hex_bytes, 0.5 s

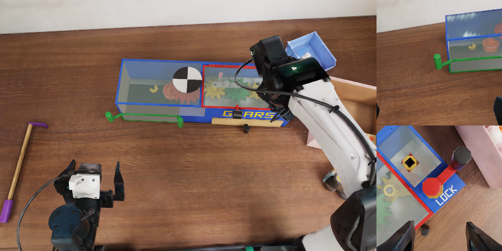R 224 692 345, 30 90 33, 70 3 -72, 46. L -227 714 185, -2 29 96, 99 13 -2, 99. Camera 885, -1 93 37, 100 1 0

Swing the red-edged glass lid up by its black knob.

56A7F3737A66A1C4E289C800800800800800800013
